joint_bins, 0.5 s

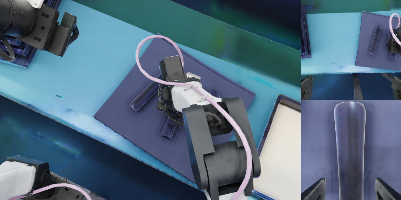R joints 38 139 82 -25 7 36, 361 24 67, 19 0 -98, 2 -100 0, 56. L joints 12 74 92 -79 7 12, 274 271 475, 49 -2 -87, -3 -100 0, 90. Camera 65 -25 959, 30 14 -94, 43 -90 0

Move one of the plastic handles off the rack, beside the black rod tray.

128 133 127 134 128 128 159 128 128 128 128 128 128 255
